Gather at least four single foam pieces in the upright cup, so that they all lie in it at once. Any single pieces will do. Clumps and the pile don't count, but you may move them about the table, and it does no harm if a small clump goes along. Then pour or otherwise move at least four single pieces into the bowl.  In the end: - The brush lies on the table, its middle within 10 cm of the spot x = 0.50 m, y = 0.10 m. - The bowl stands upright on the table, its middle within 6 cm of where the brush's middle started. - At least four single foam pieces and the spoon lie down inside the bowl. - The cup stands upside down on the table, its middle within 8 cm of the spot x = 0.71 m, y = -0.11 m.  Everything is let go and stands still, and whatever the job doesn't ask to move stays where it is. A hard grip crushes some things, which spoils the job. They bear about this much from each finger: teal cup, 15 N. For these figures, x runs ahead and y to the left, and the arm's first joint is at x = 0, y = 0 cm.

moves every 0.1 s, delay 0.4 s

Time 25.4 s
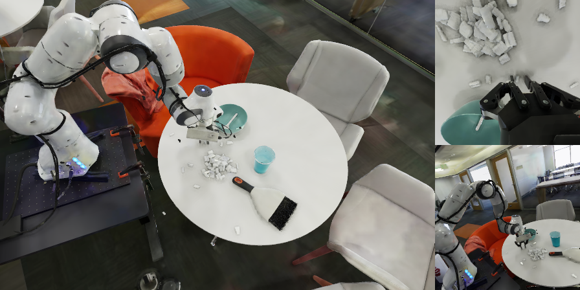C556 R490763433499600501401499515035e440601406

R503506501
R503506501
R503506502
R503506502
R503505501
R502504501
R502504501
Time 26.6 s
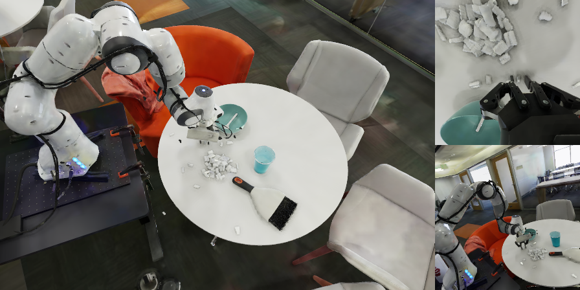C556 R491764433500600501401499515035e441602406

R499497500499501500488
R499497500499501500494
R500490499500502500494
R500483499500502500494
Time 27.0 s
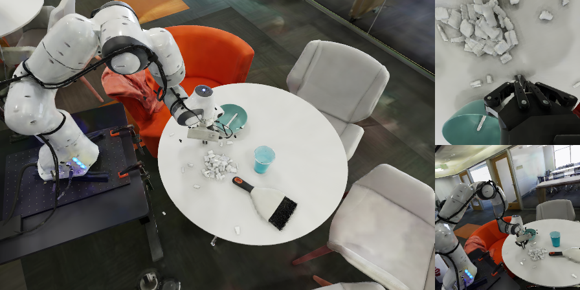C556 R491763434500600501401500515006e440602406

R507466495500504500494
R512449491500506501494
R520437482500510502494
R524430477500514503494
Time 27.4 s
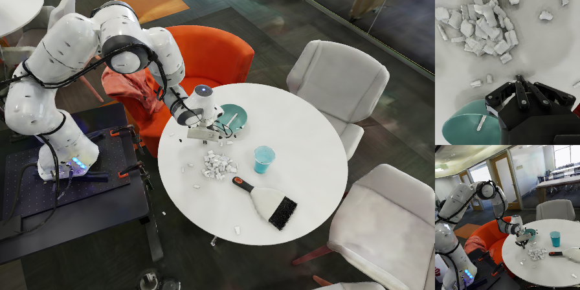C556 R492763434500600500401500515006e440601406

R530432472500518504494
R535438471501521504494
R541448472501522504494
R546456473502523504494
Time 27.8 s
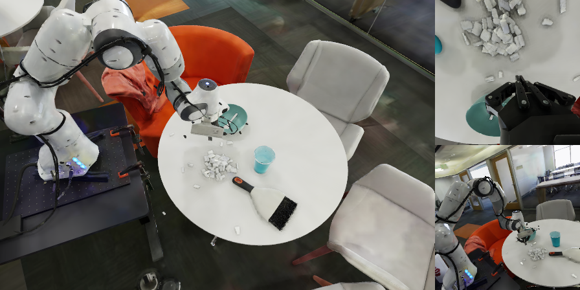C556 R499752431503600500402503520006e437595403

R550465473502524504494
R554471472503525504494
R557479470503526504494
R561486470503526504494
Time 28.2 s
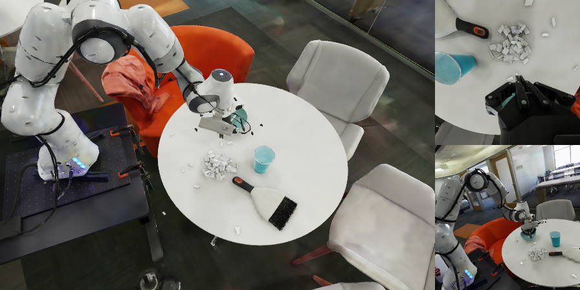C556 R513734421504600498408504539006e433587397

R560497473503525504494
R559504476503524504494
R552512482503521504494
R547517485504519503494
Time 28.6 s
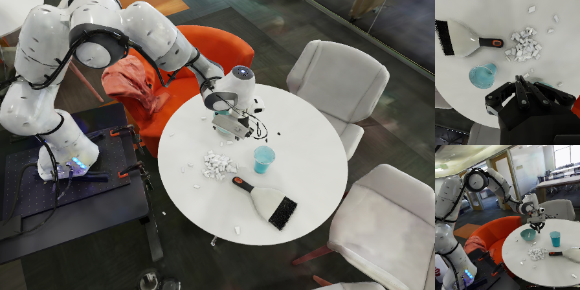C556 R529723410504600498420504560006e434588394

R538522491504515503494
R531524494504511503494
R521522499504508503494
R513518502504505503494
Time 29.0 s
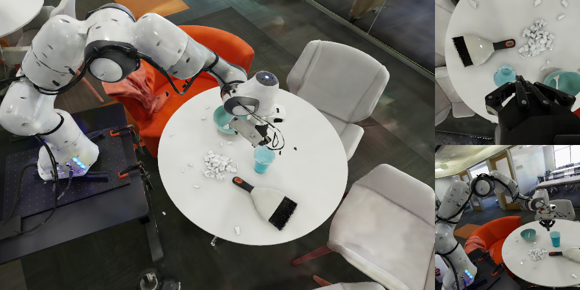C556 R546721400503600497435504576006e440597392

R506512505504504503494
R502506506504503503494
R500502506504502504494
R498501506504502504494
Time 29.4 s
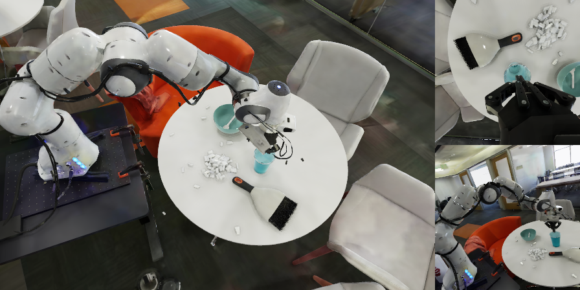C556 R554727396503600497443504582006e445607391

R498501506504502504494
R497502506504502503494
R497503506504502503494
R497503506504502503494
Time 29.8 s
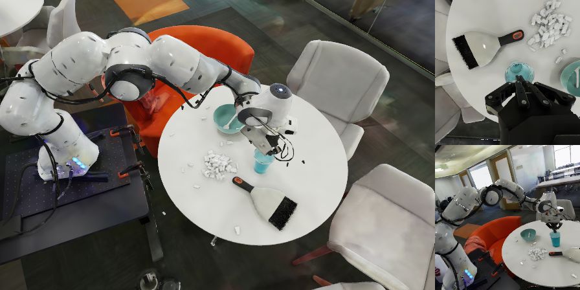C556 R556729396503600497444504583006e447611391

R497503506504502503494
R497502506504502503494
R497502506504502503494
R497502506504502503494
R497502506504502503494
R497502506503502503494
R497502504503501503494
R498502503
R499502502
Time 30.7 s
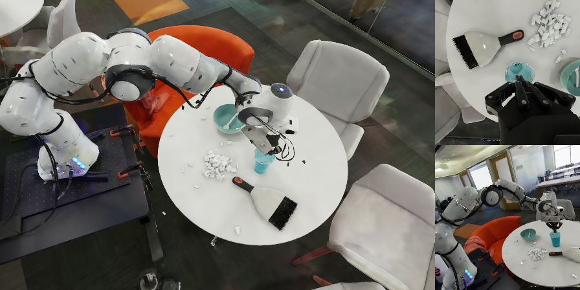C556 R556729396502600497444504583006e447611391

R499501502
R499501502
R499501502
R499501502
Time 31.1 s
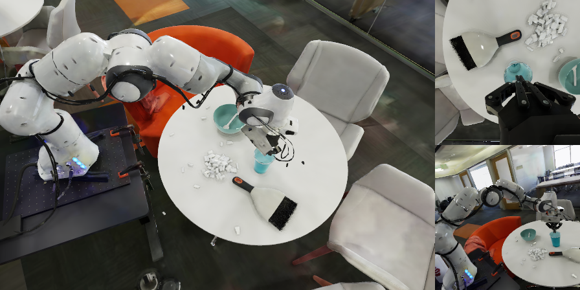C556 R555729397501600499445501584006e447612391

R498501502
R498501502
R498500502
R498500502
R498506502
R499512502
R499519502
R500523502
R501522503
R503519503
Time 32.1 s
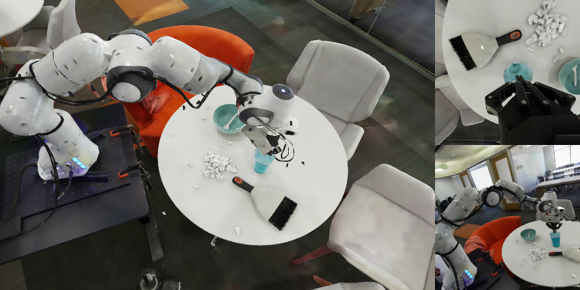C556 R555729397501600499445501584006e447613391

R505516503
R505513503
R506512503
R505511503
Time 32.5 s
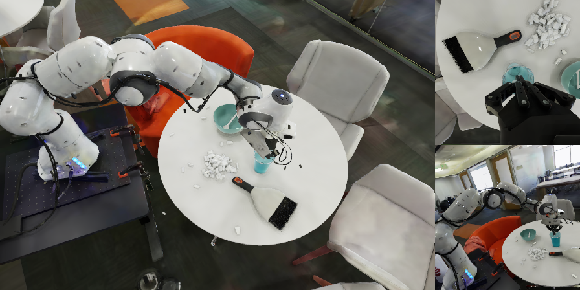C556 R554735397499600499445500584006e448616391

R506511503
R505511503
R505509503
R505506503
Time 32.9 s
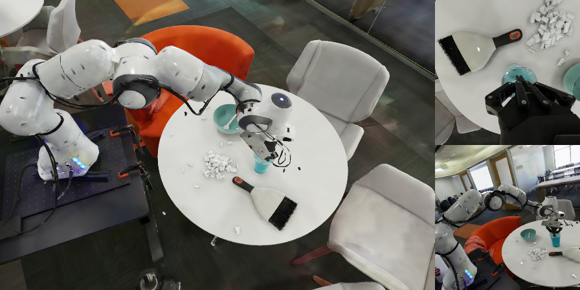C556 R554739397498600499445500584006e449619391

R505503503
R505502503
R505501503
R503502502
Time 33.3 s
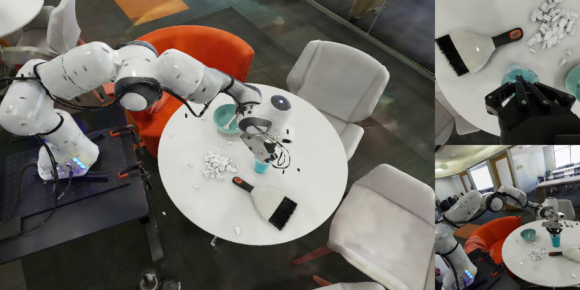C556 R554741397498600499445500584006e449621391

R503502502
R502502502
R502502502
R502502502
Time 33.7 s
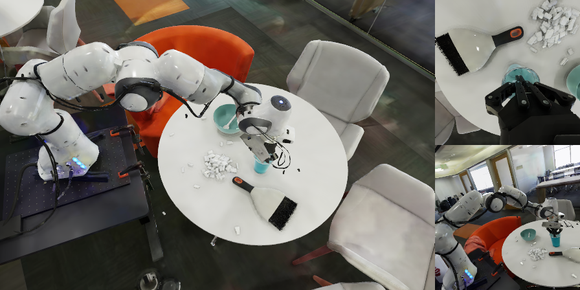C556 R555742397499600499445500584006e449621391

R502502502
R502502502
R502502502
R501501502
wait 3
R500500501501499500516
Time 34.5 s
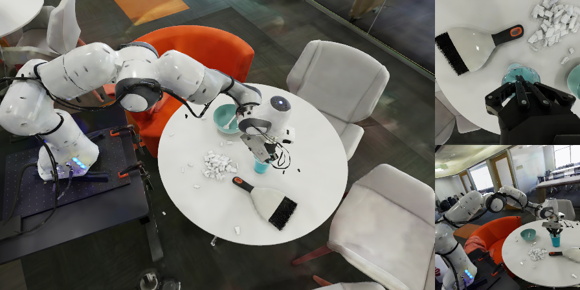C556 R555742397499600499446500584006e449621391

R500500501501499500516
R500500500500499500515
R500500500500499500506
hold
hold
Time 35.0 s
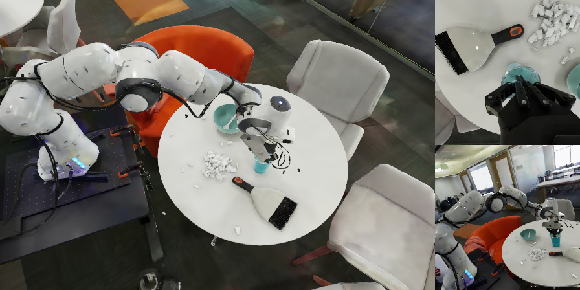C556 R555742397500600500446500584011e449622391

hold
hold
hold
hold
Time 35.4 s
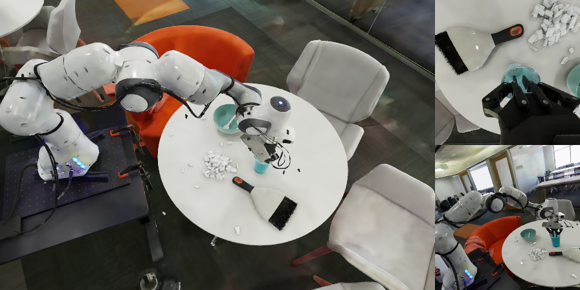C556 R555742397500600500445500584022e449622391

hold
R500493499
R500486499
R497471493500504500500
R493457487500508500500
R484455473500520501500
R473460461500530502500
R465471453500537504500
R461480450499540504500
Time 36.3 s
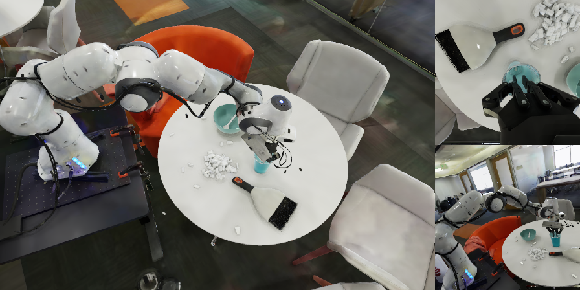C556 R557739397501600500445500584022e449620391

R461486450499541503500
R462490452499542502500
R462492453499542502500
R463493453499542501500
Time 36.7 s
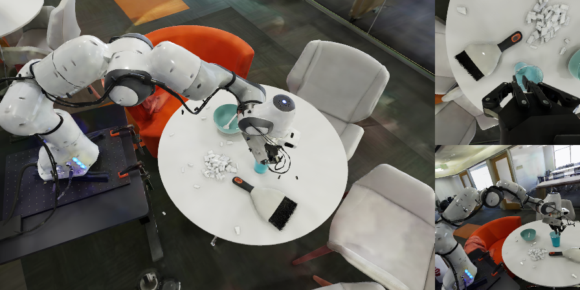C556 R555730386502600501469499595022e447612388

R464494453499542501500
R464495453500542501500
R464496454500542501500
R465497454500542501500
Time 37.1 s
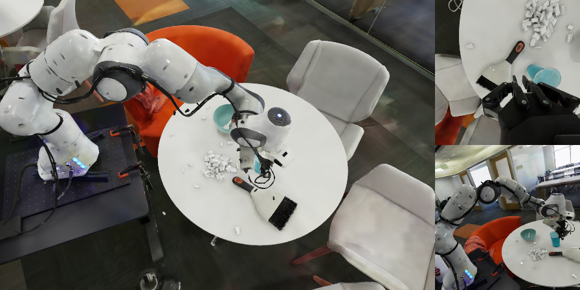C556 R549729371501600501508499600022e445606385

R466499454500542501500
R467500455500542501500
R468503456500542501500
R469505456500542501500
